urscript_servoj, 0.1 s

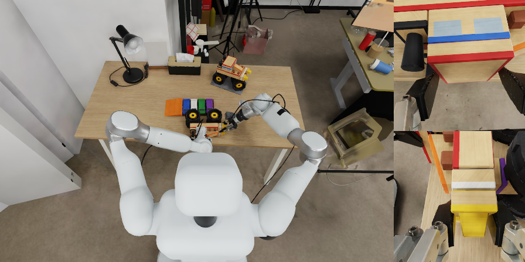R joints 25 50 -71 62 48 -7 -67, 578 -99 55, -3 64 -77, 100 4 0, 31. L joints -40 -70 89 -113 -144 -17 -68, 511 14 53, 60 0 -80, 2 -100 1, 63. Camera -171 20 1177, 55 2 -84, 2 -100 -1
servoj([0.4370, 0.8734, -1.2392, 1.0893, 0.8422, -0.1146, -1.1743]) # right
rq_move(176) # right
servoj([-0.6985, -1.2165, 1.5457, -1.9686, -2.5202, -0.2973, -1.1809]) # left
rq_move(95) # left

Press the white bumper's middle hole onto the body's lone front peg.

servoj([0.4397, 0.8637, -1.2414, 1.0862, 0.8395, -0.1131, -1.1761]) # right
rq_move(207) # right
servoj([-0.7001, -1.2120, 1.5473, -1.9693, -2.5186, -0.2952, -1.1790]) # left
rq_move(121) # left
